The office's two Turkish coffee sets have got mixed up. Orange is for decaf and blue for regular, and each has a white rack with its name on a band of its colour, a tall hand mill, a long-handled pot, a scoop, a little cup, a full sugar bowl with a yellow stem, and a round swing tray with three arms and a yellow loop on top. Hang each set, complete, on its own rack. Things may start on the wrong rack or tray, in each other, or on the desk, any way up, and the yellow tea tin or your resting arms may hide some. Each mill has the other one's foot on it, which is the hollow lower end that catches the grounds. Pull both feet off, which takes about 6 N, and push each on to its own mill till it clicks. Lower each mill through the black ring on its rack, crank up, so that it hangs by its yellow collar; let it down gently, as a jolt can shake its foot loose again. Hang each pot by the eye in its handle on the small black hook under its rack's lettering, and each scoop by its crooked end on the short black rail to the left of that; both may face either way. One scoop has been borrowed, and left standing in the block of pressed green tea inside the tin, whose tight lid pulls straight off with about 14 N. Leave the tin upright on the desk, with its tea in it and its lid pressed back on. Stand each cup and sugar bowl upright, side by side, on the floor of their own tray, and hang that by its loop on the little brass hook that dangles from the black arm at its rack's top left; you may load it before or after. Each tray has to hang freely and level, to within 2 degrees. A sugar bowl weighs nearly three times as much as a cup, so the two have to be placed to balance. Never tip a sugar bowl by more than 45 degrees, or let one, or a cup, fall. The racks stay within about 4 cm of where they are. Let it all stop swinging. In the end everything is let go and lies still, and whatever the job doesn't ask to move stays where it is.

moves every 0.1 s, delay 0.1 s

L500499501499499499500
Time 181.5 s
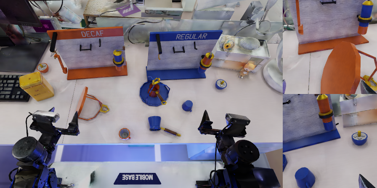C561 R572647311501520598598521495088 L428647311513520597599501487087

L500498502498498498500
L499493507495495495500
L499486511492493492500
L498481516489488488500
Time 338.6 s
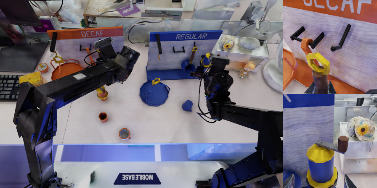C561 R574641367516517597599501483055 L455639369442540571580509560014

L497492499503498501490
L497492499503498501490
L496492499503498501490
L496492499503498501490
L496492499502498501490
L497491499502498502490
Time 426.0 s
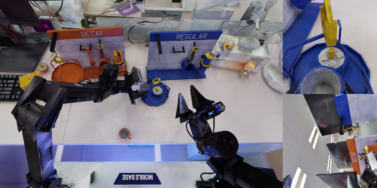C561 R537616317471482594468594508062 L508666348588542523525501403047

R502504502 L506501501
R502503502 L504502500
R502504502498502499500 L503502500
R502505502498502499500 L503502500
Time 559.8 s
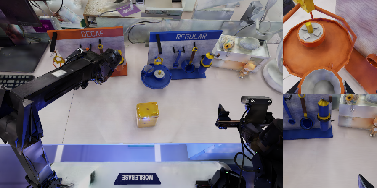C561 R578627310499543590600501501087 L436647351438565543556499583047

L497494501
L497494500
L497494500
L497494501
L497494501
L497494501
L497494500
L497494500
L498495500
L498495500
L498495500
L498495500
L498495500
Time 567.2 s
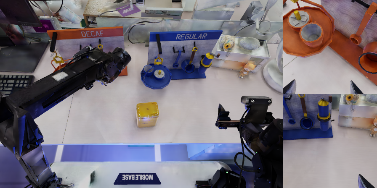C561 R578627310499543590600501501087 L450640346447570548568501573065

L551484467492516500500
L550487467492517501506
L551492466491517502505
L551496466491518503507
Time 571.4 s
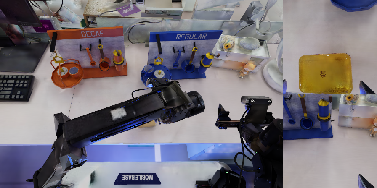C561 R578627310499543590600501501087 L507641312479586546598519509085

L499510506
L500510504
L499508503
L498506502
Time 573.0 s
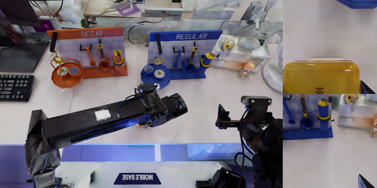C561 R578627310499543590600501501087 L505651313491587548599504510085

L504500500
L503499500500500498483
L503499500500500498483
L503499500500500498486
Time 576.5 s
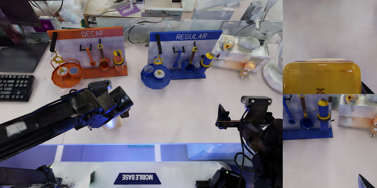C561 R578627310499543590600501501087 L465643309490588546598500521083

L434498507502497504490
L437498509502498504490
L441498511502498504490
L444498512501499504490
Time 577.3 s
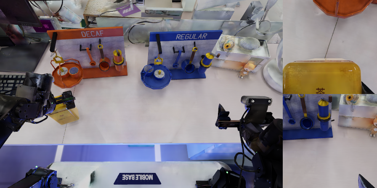C561 R578627310499543590600501501087 L417642315483588545594500534083

L444498521500500503490
L442496524501500503490
L444495527502499504490
L447496528502499503490
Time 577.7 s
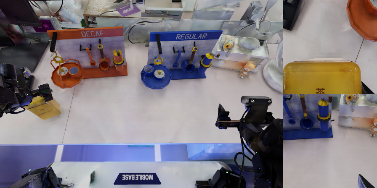C561 R578627310499543590600501501087 L398643320481588543592501538083

L461497528
L474497528502501502490
L487498529501502502490
L493499529
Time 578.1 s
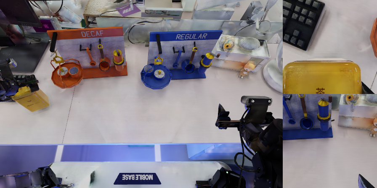C561 R578627310499543590600501501087 L384644331480588543592501540083

L496500527
L496501527
L495504524
L495507520502499502490
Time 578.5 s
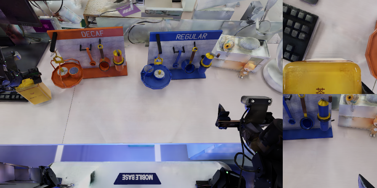C561 R578627310499543590600501501087 L384646340481588543593501538083

L496509514502499502490
L496509511
L496508506
L497506504
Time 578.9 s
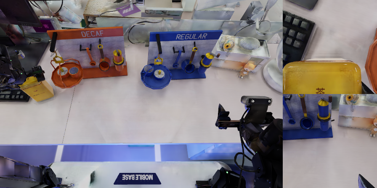C561 R578627310499543590600501501087 L384650343481587544592501538083

L497503503
L497501503
L497500503
L497500502
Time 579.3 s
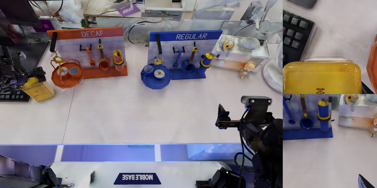C561 R578627310499543590600501501087 L384650344480587545592501538083

L497500502
L497500502
L497500502
L497500502
L497500501
L498500501
hold
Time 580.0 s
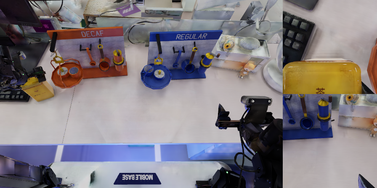C561 R578627310499543590600501501087 L383651344480587545592502538083

hold
L499500500500500501514
L499500500500500501505
hold
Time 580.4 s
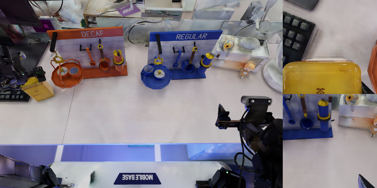C561 R578627310499543590600501501087 L383650344479587545592502539085

hold
L501502497
L500502498
L501499497
L501497497
L502489494
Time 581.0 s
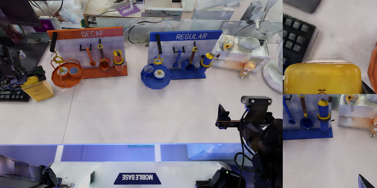C561 R578627310499543590600501501087 L383650345479586546592502539086

L503480493
L506474488501501499500
L510474484502502499500
L517480476506505499500
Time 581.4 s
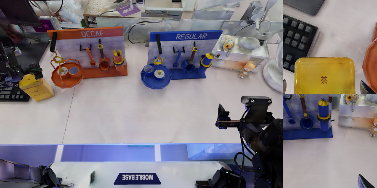C561 R578627310499543590600501501087 L384642342478585547592502539086

L523485470511507499500
L528489465515510499500
L529489465518512501500
L530489465519513503500
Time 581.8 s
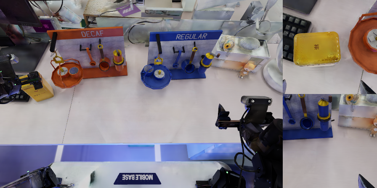C561 R578627310499543590600501501087 L392636330483577561595497531086

L531488466519513504500
L530489466518513505500
L530490467517513505500
L527492471515512505500
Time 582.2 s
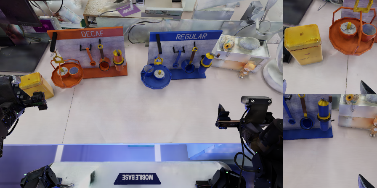C561 R578627310499543590600501501087 L404631316489558581599497515086

L524494474512511505500
L517499482507508504500
L512502489503506502500
L506504495500503500500
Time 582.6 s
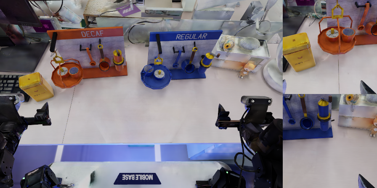C561 R578627310499543590600501501087 L411627307495543590600502505086

L504504498
L502504500
L502504500
L502504500
L502504500
L502504500
L502503500
L502503500
L502503500
L502503500
L502503500
L502503500
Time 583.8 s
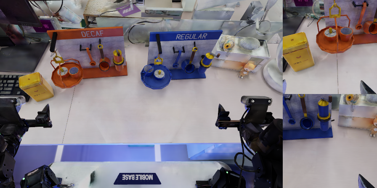C561 R578627310499543590600501501087 L412627306496543590600503503086

L501502500
hold
hold
hold
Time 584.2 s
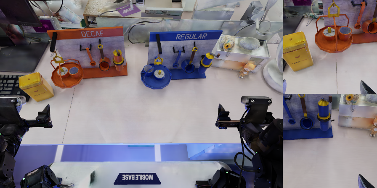C561 R578627310499543590600501501087 L412627306497543590600502503086

hold
hold
hold
hold
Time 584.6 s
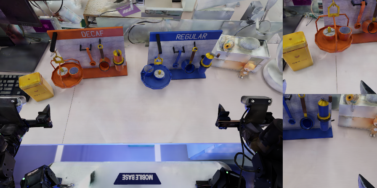C561 R578627310499543590600501501087 L412627306497543590600502503086

hold
hold
hold
hold
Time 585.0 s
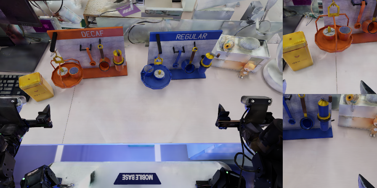C561 R578627310499543590600501501087 L412628306497543590600502503086

hold
hold
hold
hold
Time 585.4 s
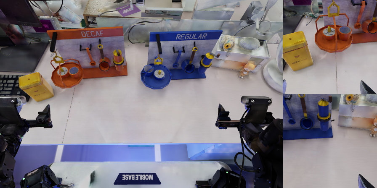C561 R578627310499543590600501501087 L412628306497543590600502503086

done
